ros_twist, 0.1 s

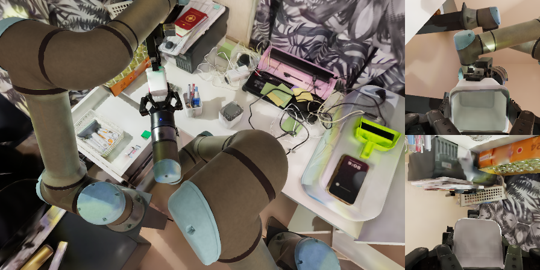R 397 257 267, 91 41 -2, -41 91 -4, 58. L 436 273 288, -86 -40 -33, -31 -12 94, 75. Camera -13 -1 881, 41 10 -91, 25 -97 0

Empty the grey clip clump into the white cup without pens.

right_twist: {linear: {x: 0.000, y: 0.000, z: 0.000}, angular: {x: 0.00, y: 0.00, z: 0.00}}
right_gripper: {position: 0.018}
left_twist: {linear: {x: -0.020, y: -0.011, z: -0.005}, angular: {x: 0.00, y: 0.00, z: 0.00}}
left_gripper: {position: 0.034}
